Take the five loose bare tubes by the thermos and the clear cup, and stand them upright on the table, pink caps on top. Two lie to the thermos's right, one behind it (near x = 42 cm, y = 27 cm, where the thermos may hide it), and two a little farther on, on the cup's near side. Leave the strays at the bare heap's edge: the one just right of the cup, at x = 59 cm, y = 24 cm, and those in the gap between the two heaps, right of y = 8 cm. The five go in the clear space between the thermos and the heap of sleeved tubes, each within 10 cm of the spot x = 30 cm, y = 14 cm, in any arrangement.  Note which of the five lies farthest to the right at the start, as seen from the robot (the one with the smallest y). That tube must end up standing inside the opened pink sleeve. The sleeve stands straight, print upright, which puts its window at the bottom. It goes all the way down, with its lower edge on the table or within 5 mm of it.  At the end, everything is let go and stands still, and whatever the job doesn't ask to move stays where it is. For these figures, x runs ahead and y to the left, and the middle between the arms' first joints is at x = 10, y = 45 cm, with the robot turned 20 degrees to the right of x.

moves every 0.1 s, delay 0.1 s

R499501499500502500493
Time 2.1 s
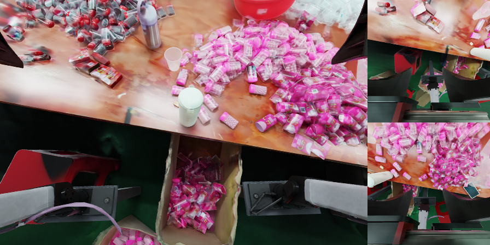C570 R588566308499588548600500502087 L411568305502588548600499498087

R497502498500505499493
R493506499499511500495
R488507501499516500500
R481512502496521501500
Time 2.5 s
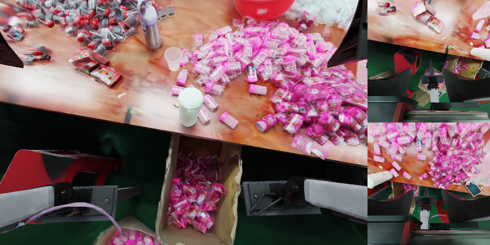C570 R586569307501589545600500498081 L411568305502588548600499498087

R475517501492525501500
R470520502491527502500
R468523503492528502500
R474517503495524502500
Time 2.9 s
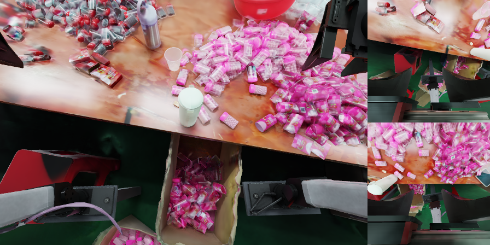C570 R577575307508593535598500480080 L411568305502588548600499498087

R473517501496522502500
R471518502496520502500
R466522501494519502500
R477516501496515502500
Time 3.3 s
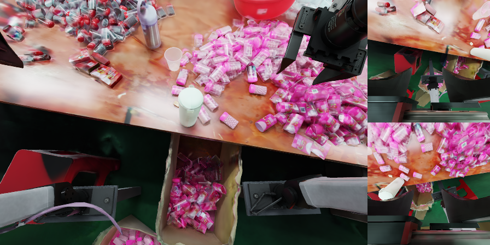C570 R566581307511596527593500463080 L411568305502588548600499498087

R477517502496515502500
R473518502497514503500
R466523502495514504500
R464526503495515504500
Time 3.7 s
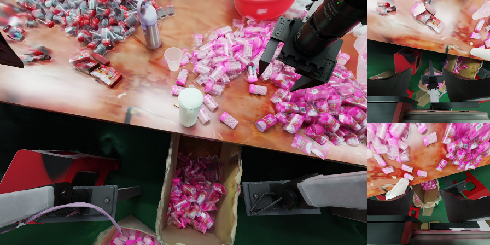C570 R557587307512597520588499453080 L411568305502588548600499498087

R463527504495516505500
R467524502496515505500
R467525501495515505500
R465526501495515506500
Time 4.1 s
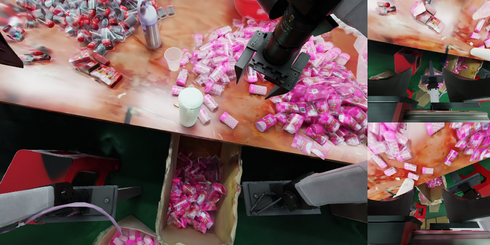C570 R547595307511599513581498442080 L411568305502588548600499498087

R470523501496513505500
R470525499495514505500
R469527499495515505500
R475522500495512505500
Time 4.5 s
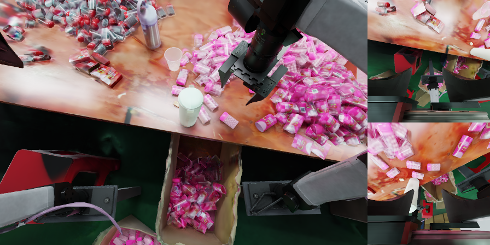C570 R538603307509599507574498433080 L411568305502588548600499498087

R477525499495512505500
R477527500495513505500
R476532498494514505500
R477535498494514505500
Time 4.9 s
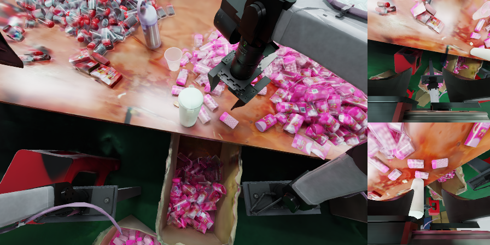C570 R532611308505600502566498425080 L411568305502588548600499498087

R481533498495513505500
R484530498495512505500
R488529498496510504500
R490526498497508503500
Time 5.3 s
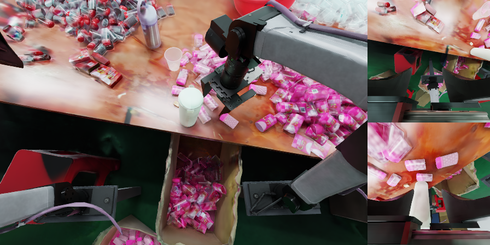C570 R527622308501600498556498417080 L411568305502588548600499498087

R493519498498506502500
R494515498498504501500
R494514499499503501500
R495515499
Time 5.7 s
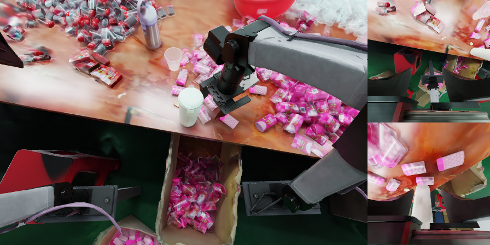C570 R526628308500600497551498414080 L411568305502588548600499498087

R496512499
R496510499
R496510500
R496512499
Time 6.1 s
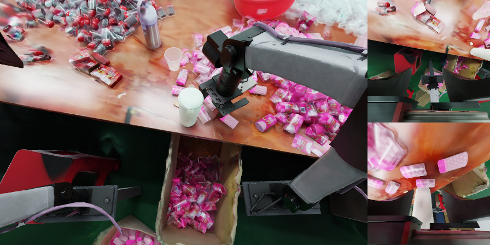C570 R526631308500600497550498414080 L411568305502588548600499498087

R497510499
R497506501500501501500
R496503503501501502500
R496502503
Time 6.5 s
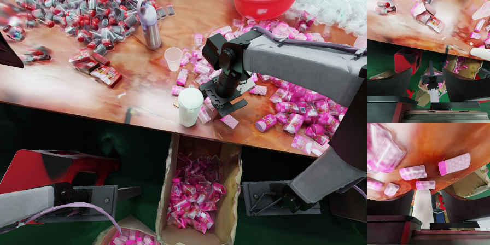C570 R526633308499600497550498414080 L411568305502588548600499498087

R497502501
R498502501
R497502501
R497501501
R498501500
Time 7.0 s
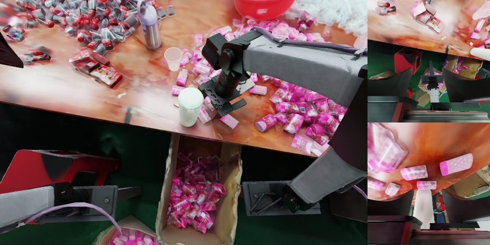C570 R525633308499600498550499413080 L411568305502588548600499498087

hold
hold
hold
hold
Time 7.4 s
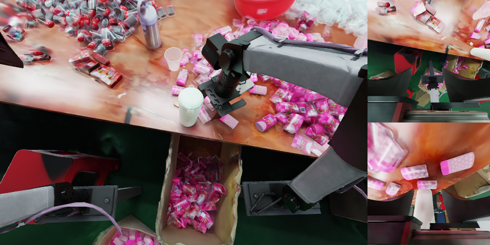C570 R525633308498600498550499413080 L411568305502588548600499498087

R500502499499500501500
R500502499497500504500
R498507498496501505500
R495512498495501506500
R498510498496501504500
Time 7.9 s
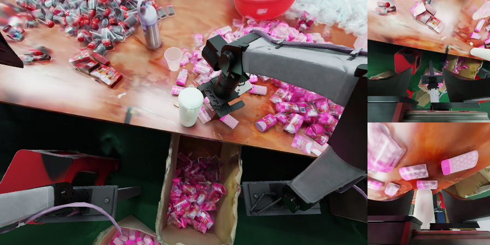C570 R524635308495600496549499413080 L411568305502588548600499498087

R497508497497501503500
R496506498498500503500
R495507499499499503500
R497506498
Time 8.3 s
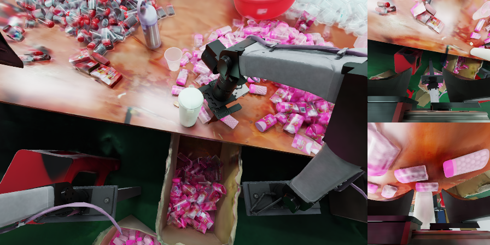C570 R522638307491599493549498413080 L411568305502588548600499498087

R498506498
R499506499499500502500
R500508500
R499506500
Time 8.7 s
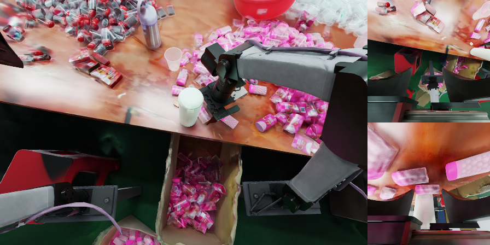C570 R521641307490599493549499413080 L411568305502588548600499498087

R499503501500499501500
hold
hold
hold
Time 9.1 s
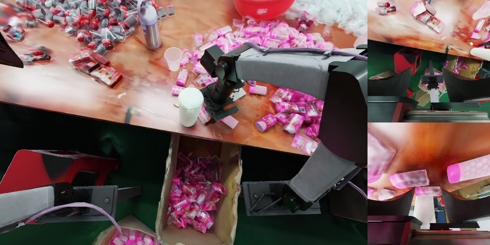C570 R521642307489599492549499413080 L411568305502588548600499498087

hold
R501500500501500500474
R500500501501500500474
R500499500500500500486
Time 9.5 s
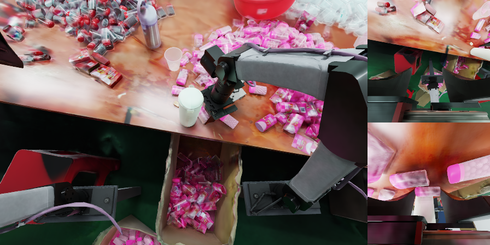C570 R521642307489599492549499413066 L411568305502588548600499498087

R500498501500500500492
R500498501500500500492
R500498501501500500492
R499491503
R498484505502501501490
R501472507503505502490
R503461510505509503490
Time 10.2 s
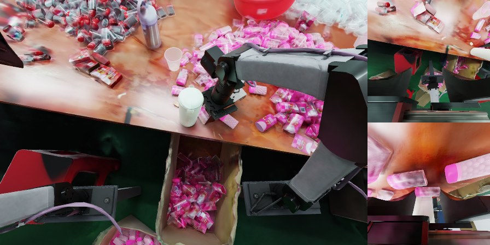C570 R521642306490599491549497413063 L411568305502588548600499498087

R514459508505513503490
R524461505505515502490
R526472500503513501490
R533482496501513500490
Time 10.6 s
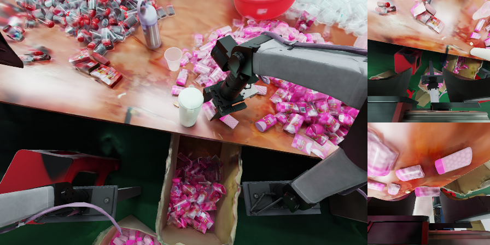C570 R527632306488599494540499408063 L411568305502588548600499498087

R537488496501512500490
R532489497501510500490
R531491501503510501490
R533495504504510501490
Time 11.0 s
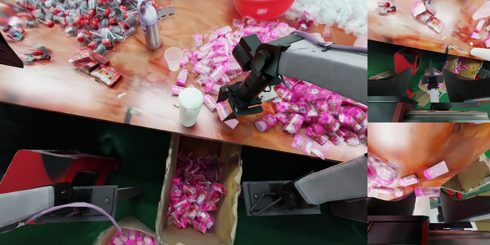C570 R538630305488599495528498404063 L411568305502588548600499498087

R538500504503511501490
R536502505503511501490
R532505504503510500490
R530507504503509500490
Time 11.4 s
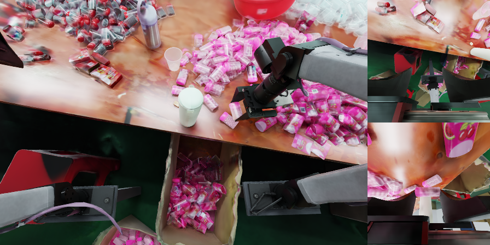C570 R550632305487599496514498401063 L411568305502588548600499498087

R526509504502510500490
R522509504501511500490
R514505503501508500490
R510506503501507500490
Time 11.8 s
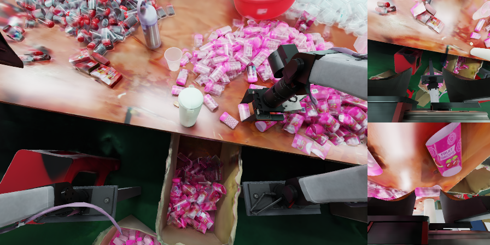C570 R558636306487599498504498400063 L411568305502588548600499498087

R509508502500506500490
R509509501499506500490
R507508500499505500490
R505509500499505500490
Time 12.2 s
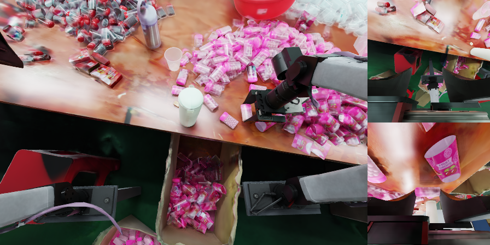C570 R561638306486599499499499400063 L411568305502588548600499498087

R504510500499504500490
R505511500499504500490
R504509499499504500490
R503507500
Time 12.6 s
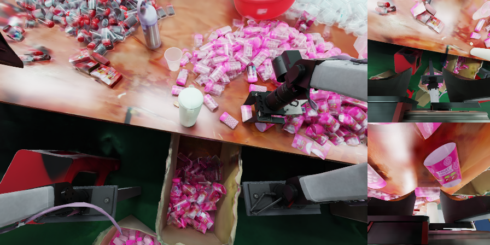C570 R562640306486599499497499400063 L411568305502588548600499498087

R502506502500502500490
R502505502
R502504501
R502502500
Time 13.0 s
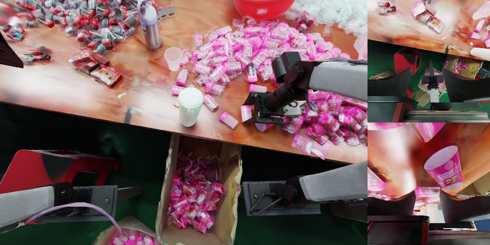C570 R562641306486599499497499400063 L411568305502588548600499498087

R502502500
R502502500
R502502500
R502502500
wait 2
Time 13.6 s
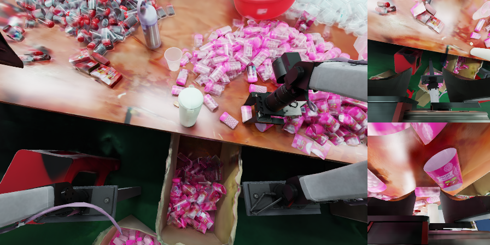C570 R562642306486599499496499400063 L411568305502588548600499498087

hold
hold
R500500500500500500519
R500500500500500500519
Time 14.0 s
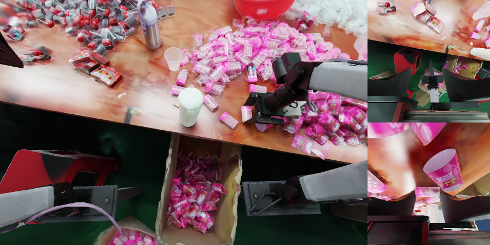C570 R562642306486599499495499400065 L411568305502588548600499498087

R500500500500500500513
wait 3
R500494502502496499500
R500489504504493498500
R499484503504485497500
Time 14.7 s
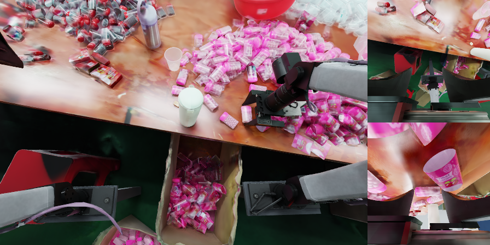C570 R562642306486599499496499400080 L411568305502588548600499498087

R497479504504477497500
R497477507504472497500
R498480508504469496500
R498484506503467496500
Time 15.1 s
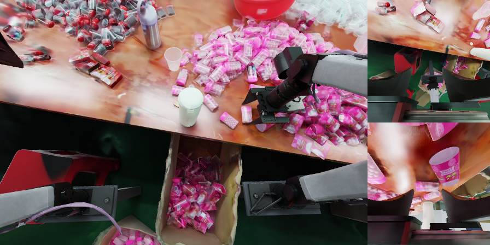C570 R562638306487599497512498401080 L411568305502588548600499498087

R498486505503467496500
R498485507503467496500
R498485508503466496500
R498486509503466497500
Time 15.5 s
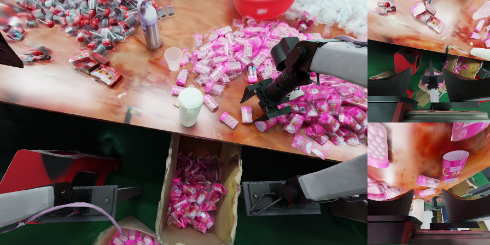C570 R561634307490599493539497408080 L411568305502588548600499498087

R498488508504466497500
R498489508504466497500
R499491506503466497500
R500494506503466498500
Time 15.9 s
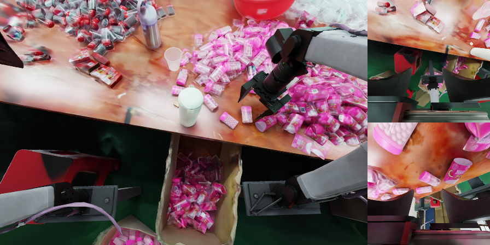C570 R560631309493599491564498423080 L411568305502588548600499498087

R500496505502466498500
R500498505503466498500
R500501506504466498500
R501504505503466499500
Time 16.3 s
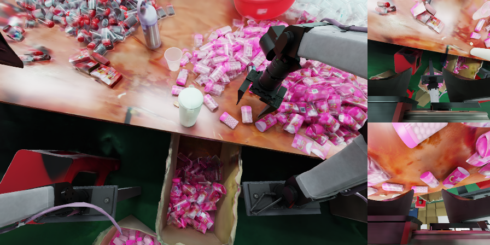C570 R560632309496599490583498445080 L411568305502588548600499498087

R502506504503466499500
R502509502502466499500
R501509499501468499500
R501507497500475499500
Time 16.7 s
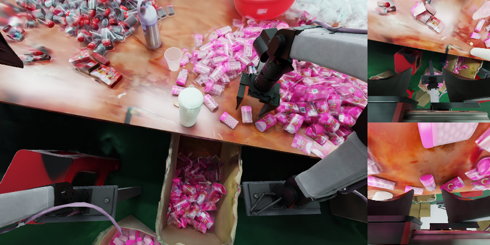C570 R561635309498599490596499471080 L411568305502588547600499498087

R501509497499479499500
R501509498500481499500
R501509498500484499500
R500508497499488499500
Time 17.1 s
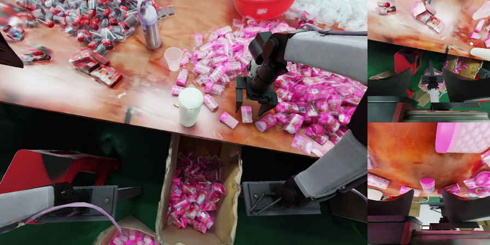C570 R561638308498599489599500488080 L411568305502588547600499498087

R500508498499491499500
R500509498499493498500
R499508499500495499500
R499506500500496499500
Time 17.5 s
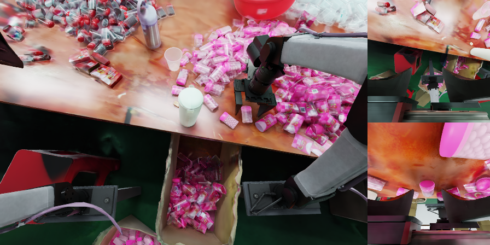C570 R561640308499599488600500492080 L411568305502588547600499498087

R499503500500496499500
R499502500500496499500
R499501500500496499500
R499501500500496499500
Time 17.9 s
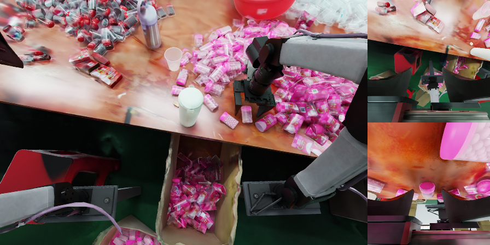C570 R561641308499599488600500492080 L411568305502588547600499498087

R499501500500496499460
R499500500501496499460
R499500500501496499465
R499500500501497499486
